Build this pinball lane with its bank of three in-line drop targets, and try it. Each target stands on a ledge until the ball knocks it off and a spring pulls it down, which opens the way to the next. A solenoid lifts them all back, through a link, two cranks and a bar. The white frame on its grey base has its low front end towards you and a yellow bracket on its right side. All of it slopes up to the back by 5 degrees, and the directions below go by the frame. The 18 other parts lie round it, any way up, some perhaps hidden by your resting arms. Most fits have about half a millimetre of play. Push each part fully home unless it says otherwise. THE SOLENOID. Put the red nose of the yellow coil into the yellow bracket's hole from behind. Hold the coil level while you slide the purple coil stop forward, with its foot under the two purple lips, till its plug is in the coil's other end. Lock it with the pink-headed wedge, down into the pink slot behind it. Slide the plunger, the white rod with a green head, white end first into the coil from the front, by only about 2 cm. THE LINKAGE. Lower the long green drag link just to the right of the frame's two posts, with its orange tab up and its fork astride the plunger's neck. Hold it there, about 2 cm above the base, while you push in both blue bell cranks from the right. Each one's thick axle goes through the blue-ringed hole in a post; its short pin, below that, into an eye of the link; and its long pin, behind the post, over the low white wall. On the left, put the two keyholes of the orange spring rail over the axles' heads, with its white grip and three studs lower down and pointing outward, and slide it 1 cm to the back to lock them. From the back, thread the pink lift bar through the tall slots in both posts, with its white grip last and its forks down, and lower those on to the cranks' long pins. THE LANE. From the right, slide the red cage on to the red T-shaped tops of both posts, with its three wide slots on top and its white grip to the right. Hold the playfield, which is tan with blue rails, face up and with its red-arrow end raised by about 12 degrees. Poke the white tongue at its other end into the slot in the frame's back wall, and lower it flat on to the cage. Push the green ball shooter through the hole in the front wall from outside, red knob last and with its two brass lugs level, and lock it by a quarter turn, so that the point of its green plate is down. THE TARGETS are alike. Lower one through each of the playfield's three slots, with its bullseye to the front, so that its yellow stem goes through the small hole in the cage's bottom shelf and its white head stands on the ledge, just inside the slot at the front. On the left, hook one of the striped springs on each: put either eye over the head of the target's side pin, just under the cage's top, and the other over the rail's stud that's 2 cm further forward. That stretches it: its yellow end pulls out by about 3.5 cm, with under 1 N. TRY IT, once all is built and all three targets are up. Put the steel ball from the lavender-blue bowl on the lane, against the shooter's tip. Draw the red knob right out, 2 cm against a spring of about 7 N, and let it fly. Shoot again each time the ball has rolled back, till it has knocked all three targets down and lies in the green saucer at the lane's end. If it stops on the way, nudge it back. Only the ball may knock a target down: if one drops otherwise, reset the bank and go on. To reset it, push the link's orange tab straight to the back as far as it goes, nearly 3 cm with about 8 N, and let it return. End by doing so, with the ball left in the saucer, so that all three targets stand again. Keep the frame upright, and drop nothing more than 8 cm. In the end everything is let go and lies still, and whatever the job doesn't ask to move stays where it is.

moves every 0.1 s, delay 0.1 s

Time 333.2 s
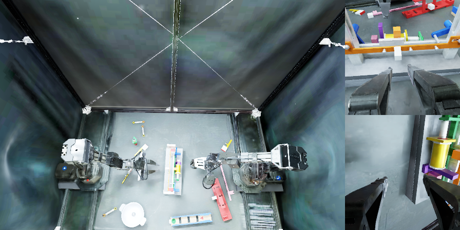C564 R539797317452588500413452492048 L490790312596528497494510401020

R524498520502497487500
R527498520502497486500
R527499519502497487500
R529500518501497487500
R532501517500496486500
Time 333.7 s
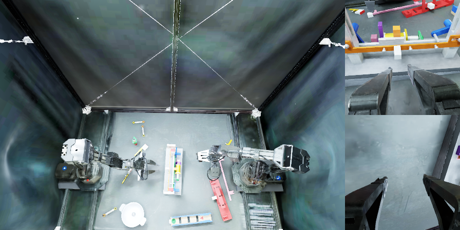C564 R552797327471596502405472488048 L490790312596528497494510401020

R532502516500496487500
R533503513498496487500
R533504510497496487500
R531504508496496488500
R518503503497497492500
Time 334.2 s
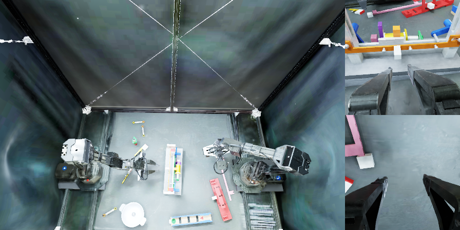C564 R567799335491600499401491485048 L490790312596528497494510401020

R515503501497497494500
R514503500497497494500
R516503501497497494500
R515503499497497494500
R511502499497497495500
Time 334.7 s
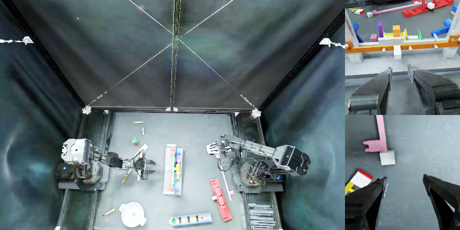C564 R575800337500600496401500484048 L490790312596528497494510401020

R509503497497497496500
R508503497498497496500
R508502498498498497500
R508502497497497497500
R509502497497498496500
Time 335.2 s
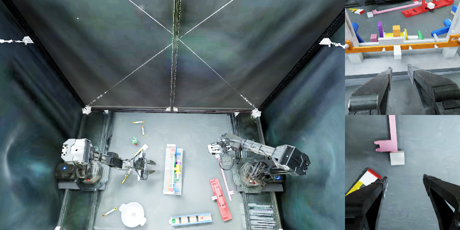C564 R578800338504600494402503483048 L490790312596528497494510401020

R507502497498498497500
R504502496498498498500
R503502497499498498500
R502502496499497498500
R502502496499497498500
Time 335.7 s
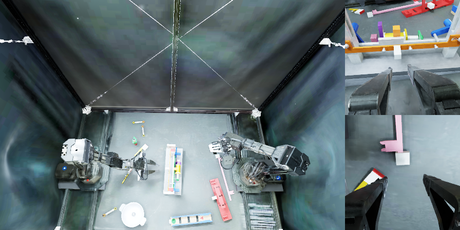C564 R580800338506600492402504483048 L490790312596528497494510401020

R501502496
R501502496
R501502496
R501502496
R501502496
R501502496
R501502496
R501502496
R500501496
R500501497
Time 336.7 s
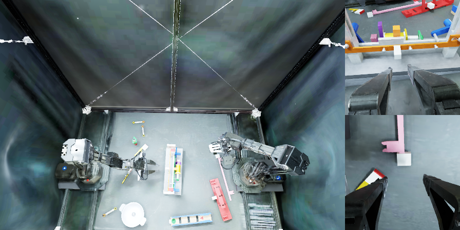C564 R580800338507599492402505482048 L490790312596528497494510401020

R500501498
R501501498
R500501498
R500501498
R500501498
R500501498
R500501498
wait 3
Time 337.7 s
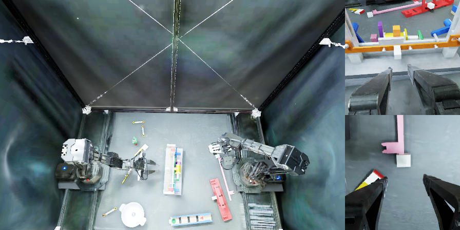C564 R580801337507599491402506481048 L490790312596528497494510401020

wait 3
R501507500499500501495
R501512499499500502495
R502514499498501502500
R502512500498501502500
R502507501
R501506500
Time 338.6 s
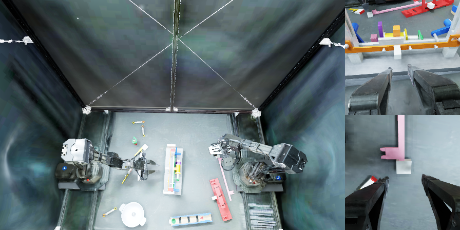C564 R581805336506599490402503479044 L490790312596528497494510401020

R501506500
R501507500500502501500
R501507500
R501507501
R501506501
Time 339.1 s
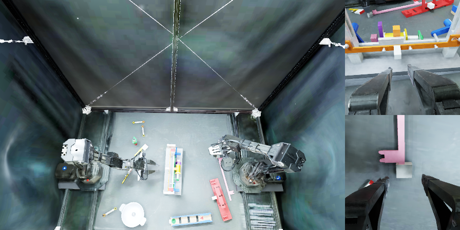C564 R581808336505599490402502479044 L490790312596528497494510401020

R501503501
R502501501
R502501501
hold
R501503501
R501505500
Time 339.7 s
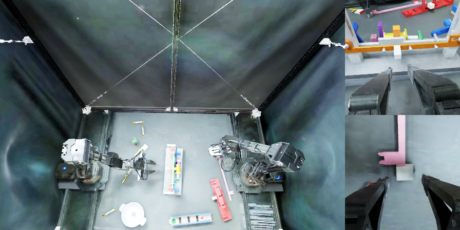C564 R581809336505599490402502479044 L490790312596528497494510401020

R501507500
R501507500
R500507500
R501507500
R501505500
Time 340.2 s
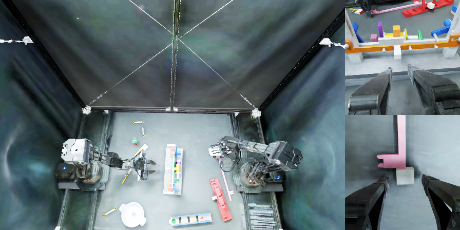C564 R581812335505599490402502480044 L490790312596528497494510401020

R501502500
hold
hold
hold
R500500500499500501460
R501500500499500501460
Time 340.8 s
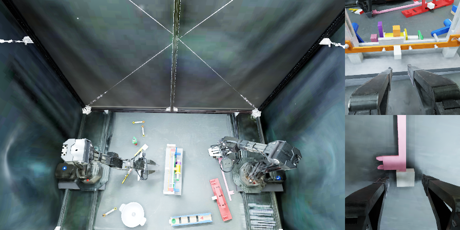C564 R581813335504599489402502480037 L490790312596528497494510401020

R501500501500501500471
R501500501500501500478
R501500501500501500478
R501500501500501500478
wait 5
R501493501 L502493496498503499500
R500486501 L502485491497507498500
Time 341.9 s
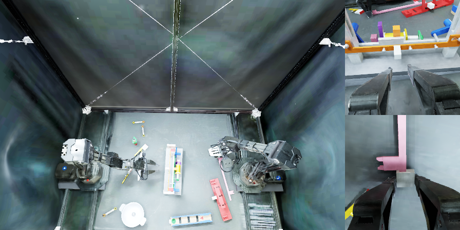C564 R581813335504599489402502479023 L490790311596528496493510401020

R498476503501501501490 L503473489496510497500
R495468506502501502490 L503464489496513496500
R492467511504501503490 L500462491499513498500
R491470515505501504490 L497463495502513499500
R489471518507502505490 L493467502506510500500
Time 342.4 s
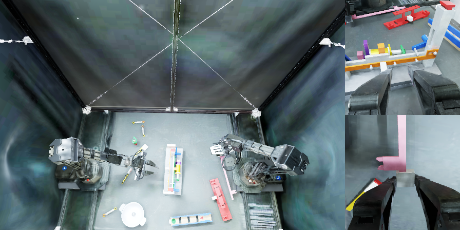C564 R582804336504599490402501480023 L489780306594526478476503403020

R489471521508503506490 L491470508509508501500
R489467523509504507490 L490474514511504502500
R490463526510504508490 L491477518512502502500
R491468521509503506490 L494483517510500502500
R493466521509504506490 L496486516508498501500
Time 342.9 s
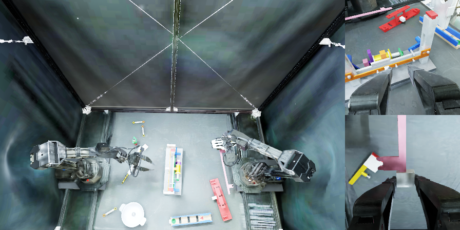C564 R579792344496600500401496484023 L484770308590533472466513407020

R495463522510504506490 L497487516507498501500
R495457524512505508490 L497486517507497500500
R497456525513506508490 L498487517507497500500
R499456525513507507490 L499488516506496500500
R501457525513507507490 L500489515505496500500
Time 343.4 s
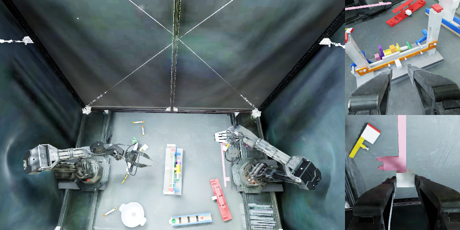C564 R579778352488598515401489490023 L481766313590538477467522408020

R502458527514508507490 L501491511503497499500
R503458529515509507490 L503493508
R502465526513508506490 L504494506
R503465527514509506490 L504493506
R503463530516510507490 L504493506
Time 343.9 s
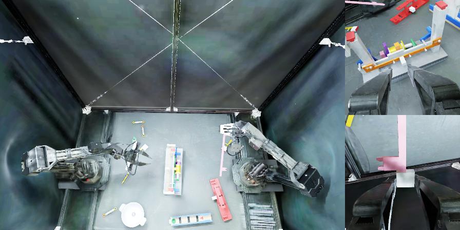C564 R582764362484593534402483500023 L480765315590539480469525408020

R502468526514508506490 L504493506
R502467527514508506490 L504494505
R503465530516510507490 L504494505
R502469525513508507490 L504495504
R502468526514508507490 L503496504
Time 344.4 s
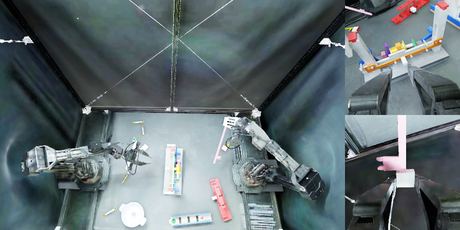C564 R585752373483582554404474510023 L481765316590538480469525408020

R503464530516509508490 L503497504
R501468525514507507490 L503497504
R501467526515506507490 L503497503
R500463529517507509490 L503497503
R499468525515505508490 L503497504
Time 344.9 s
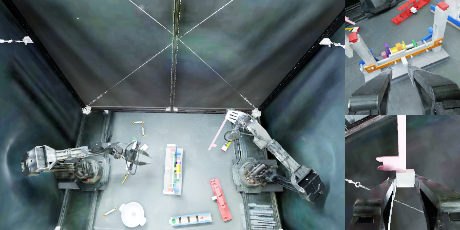C564 R587743382484571569408464515023 L481765316590538480469525408020

R498467525515505508490 L503497504
R497463528517505509490 L503497503
R497468523514503507490 L503497503
R494466524516502509490 L503497503
R492461527518501511490 L503497503
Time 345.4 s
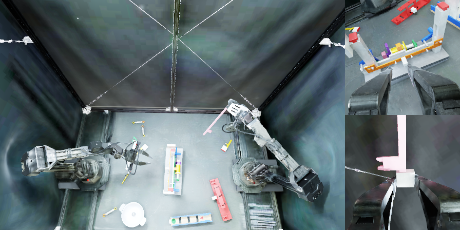C564 R588733392483554582414451514023 L481765316590538480469525408020

R492468521514500508490 L503497504
R489466519515498509490 L502498503
R485461521517497512490 L501499502
R479456521519493514490
R476456518519491514490
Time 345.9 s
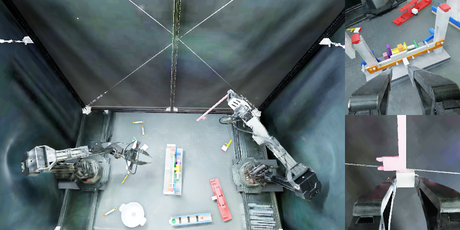C564 R584722401476533591422437502023 L481764316591538481470526408020

R471459512517487514490
R468463507515484513490
R465470502511481512490
R464475498508480511490
R462485493503478509490
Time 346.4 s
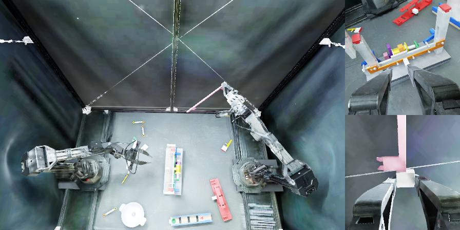C564 R572712405453510588438426475023 L481764316591538481470526408020

R463494490500476505490
R464504488498477502490
R467508488495478502490
R469514487492479502490
R472517487490479501490
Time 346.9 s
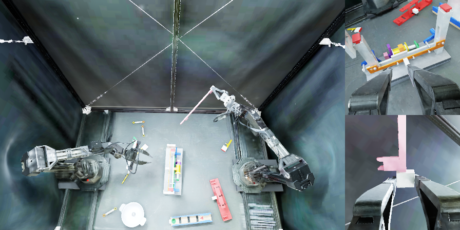C564 R555718400425512565454419463023 L481764316591538481470525408020

R474521487489480500490
R477523488489481500490
R484511492493488501490
R486512493492489501490
R484516492490487501490
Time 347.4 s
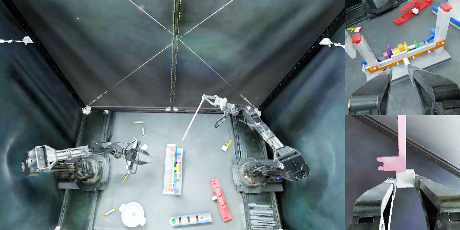C564 R547730395413523544460415466023 L481764316591538481470525408020

R487512493492489502490
R486514494492489502490
R485518494490487503490
R487515495492489503490
R486515498493490504490
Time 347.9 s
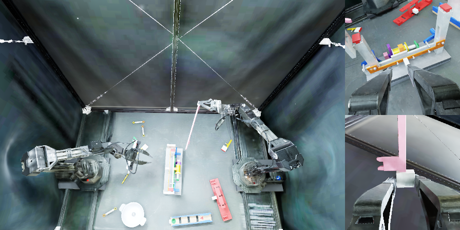C564 R541743391407529524465410473023 L481764316591538481470525408020

R484520500493489506490
R484519500493489506490
R484519501494490509490
R483521503494491511490
R484521503494491511490
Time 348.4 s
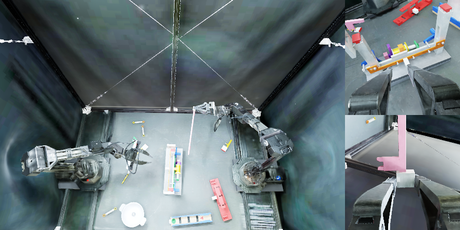C564 R536757389403525505474405480023 L481764316591538481470525408020

R484522505495492512490
R483523506495493513490
R487514505497496511490
R484508506498497509490
R480506510498497509490
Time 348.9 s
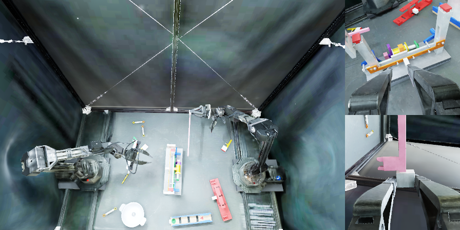C564 R531771391401512495489401488023 L481764316591538481470525408020

R474502513499497508490
R471497515500498506490
R469492516502498504490
R470489516502499503490
R478487511501499503490
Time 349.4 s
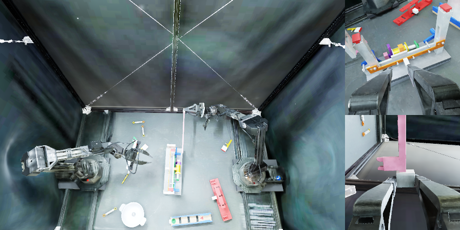C564 R521776398400506493495401490023 L481764316591538481470525408020

R481486508
R481486507
R484486505
R484486502
R484485502
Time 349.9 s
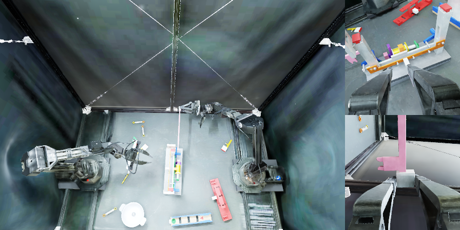C564 R516776401400506493495401490023 L481764316591538481470525408020

R484485502
R487485501
R488485500
R488485500
R487485500
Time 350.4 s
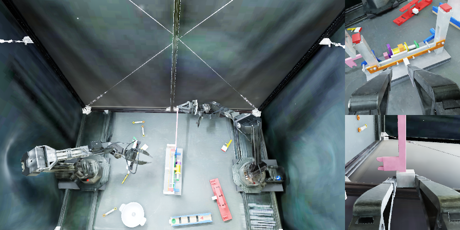C564 R513776401400506493495401490023 L481764316591538481470525408020

R486485500
R487485500
R489484500501499503490
R492485499
R494484499501500503490
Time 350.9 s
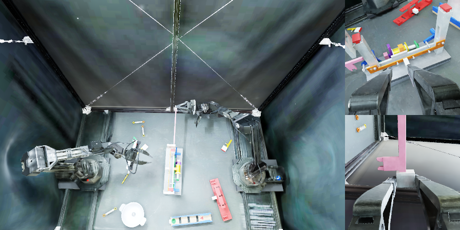C564 R510776402400506493495401490023 L481764316591538481470525408020

R494484499501500503490
R494483498502499503490
R494485497
R494484497502499502490
R494484497502499502490
R494484497502499503490
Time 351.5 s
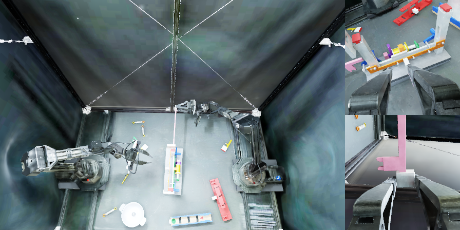C564 R510776402400506494494401490023 L481764316591538481470525408020

R494484497502498503490
R494484497502498503490
R494484497502499503490
R494484498502499503490
R494484497501499503490
R494484497501499503490
R494485497501499502490
R494485497502499502490
R494485497501499502490
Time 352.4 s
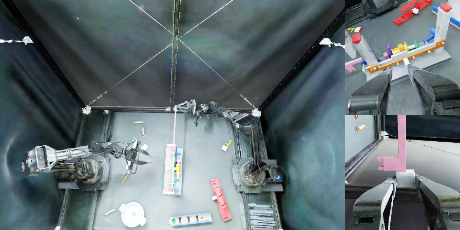C564 R510776402400506494495401490023 L481764316591538481470525408020

R494484497502498503490
R492479496502498503490
R490474495501499503490
R489472495501499503490
R489469495502499503490
R491469496503499504490
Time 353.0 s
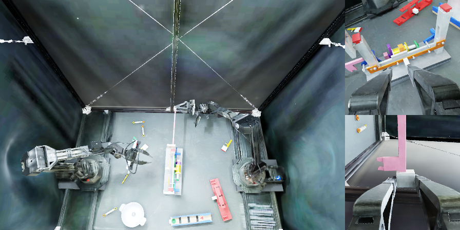C564 R509776401400507493494401492023 L481764316591538481470525408020

R493471497503499504490
R495475499503499504490
R495477499503499504490
R496478499503499504490
R497480500503499503490
R497481500503499503490
R497483500503499503490
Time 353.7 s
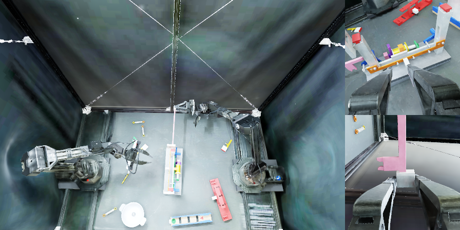C564 R509775401400507493494401491023 L481764316591538481470525408020

R497484500503499503490
R498485501503499504490
R499487501502499503490
R499489502502500503490
R499488503502500503490
R499487503502500503490
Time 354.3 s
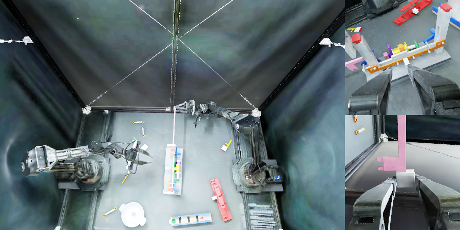C564 R509776400401506492495401490023 L481764316591538481470525408020

R499486503502500503490
R499485503502500503490
R498485502502500503490
R498485502502500503490
R498485502501500503490
R498485502501500503490
R498485502501500503490
R498485503502500503490
R498485502501500503490
R498487502
R498487502
R498487502
R498487502
R498487502
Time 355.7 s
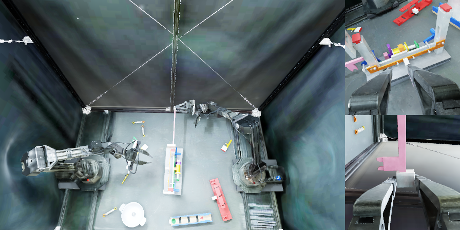C564 R509775401400505492496401490023 L481764316591538481470525408020

R499489501
R499492500
R499493500
R499493500
R500494500
R500494500
R500494500
R500494500
R500494500
R500494500
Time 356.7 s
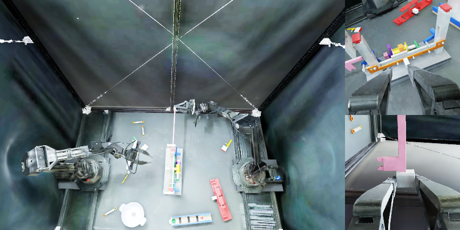C564 R509774401400504492497401490023 L481764316591538481470525408020

R500496500
R499497500
hold
hold
hold
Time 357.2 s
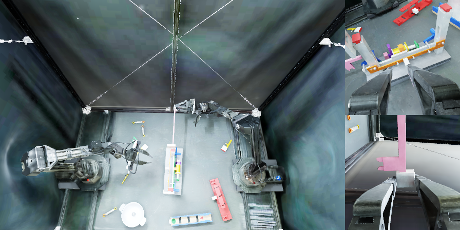C564 R509772401400504492497401489023 L481764316591538481470525408020

hold
R501501498
R501502496499500501490
R501501496
R501504496
R501504497
R501504497
R501504497
R501504497
R501504497
R501504497
R501504497
